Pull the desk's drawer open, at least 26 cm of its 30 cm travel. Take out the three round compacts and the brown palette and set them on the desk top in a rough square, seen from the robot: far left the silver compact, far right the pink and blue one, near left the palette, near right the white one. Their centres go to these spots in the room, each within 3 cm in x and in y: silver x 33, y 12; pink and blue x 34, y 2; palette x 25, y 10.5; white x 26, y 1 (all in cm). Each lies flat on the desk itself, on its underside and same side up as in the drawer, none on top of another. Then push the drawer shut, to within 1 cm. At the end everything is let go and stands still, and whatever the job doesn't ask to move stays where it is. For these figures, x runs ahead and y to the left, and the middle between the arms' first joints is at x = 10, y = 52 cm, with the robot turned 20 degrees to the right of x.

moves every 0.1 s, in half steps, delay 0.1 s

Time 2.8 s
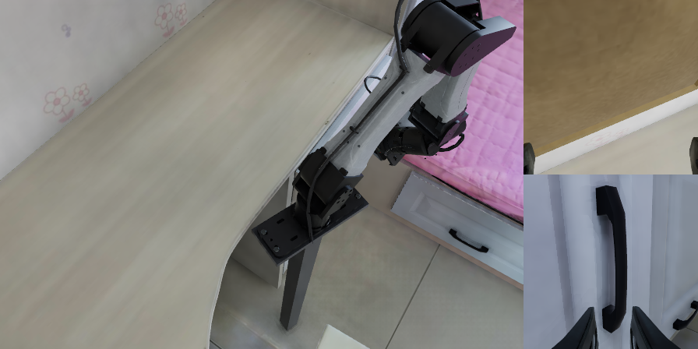C559 R560705402454568557556572459023 L367603317452553570583501556098

hold
hold
hold
R496520512
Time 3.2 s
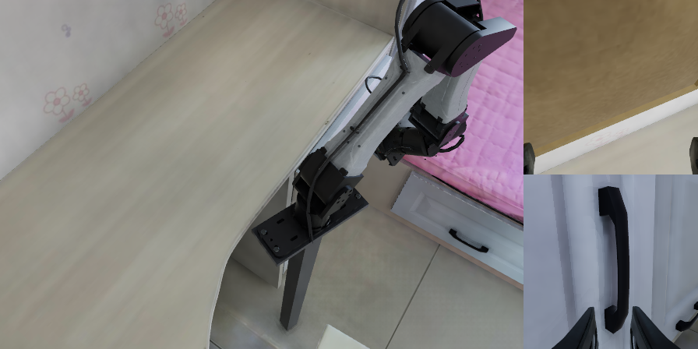C559 R560705402454568557556572459023 L367603317452553570583501556098

R492536527
R480546532
R472544537495498504500
R471538535495498504500
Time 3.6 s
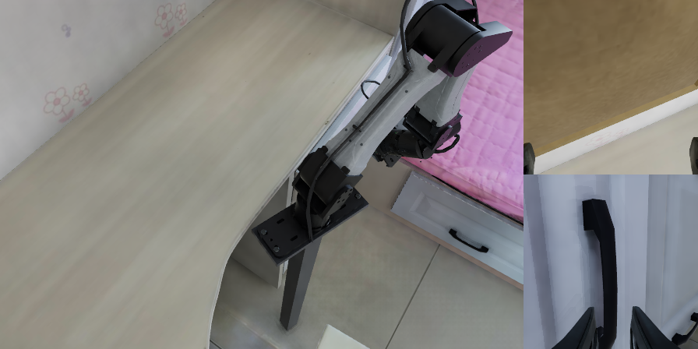C559 R560712406455568558557572460023 L367603317452553570583501556098

R474532532
R480520519
R487508510
R493502505
